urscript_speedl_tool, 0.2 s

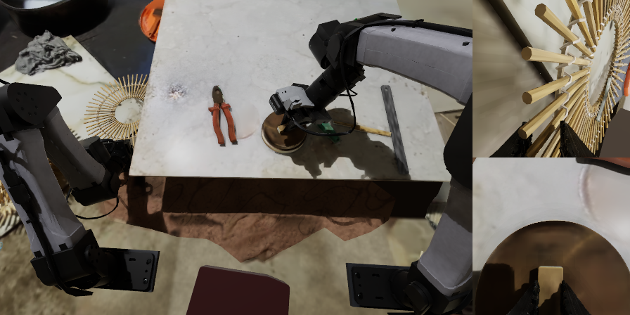R 109 502 278, -52 83 -22, -38 1 92, 15. L -379 674 313, -11 62 78, -9 -79 61, 21. Camera 703, -3 93 36, 100 3 0

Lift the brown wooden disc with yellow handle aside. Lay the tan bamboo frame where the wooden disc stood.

speedl(in_tool([0.036, -0.001, -0.059, -0.10, 0.00, 0.13]), a=5) # right
rq_move(255) # right
speedl(in_tool([-0.003, 0.010, -0.010, -0.05, 0.01, 0.01]), a=5) # left
rq_move(231) # left
